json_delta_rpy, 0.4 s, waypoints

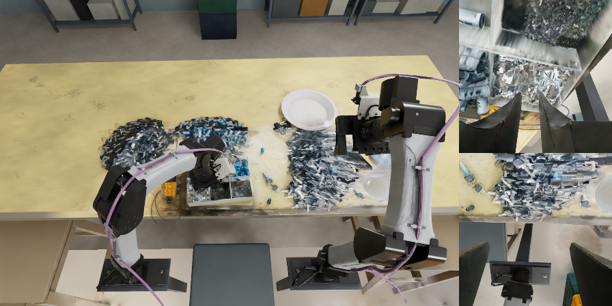R 276 -353 315, 46 2 -89, 1 -100 -1, 87. L 277 109 65, 2 -8 -100, -94 -35 1, 19. Camera -86 -16 895, 53 1 -85, -1 -100 -2

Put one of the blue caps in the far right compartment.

{"right": {"position": {"x": 0.1, "y": 0.0, "z": 0.2}, "rotation": {"roll": 0.0, "pitch": -0.1, "yaw": 0.0}}, "left": {"position": {"x": -3.1, "y": 119.8, "z": 7.8}, "rotation": {"roll": -1.7, "pitch": -2.1, "yaw": 21.7}, "grip": 0.40}}
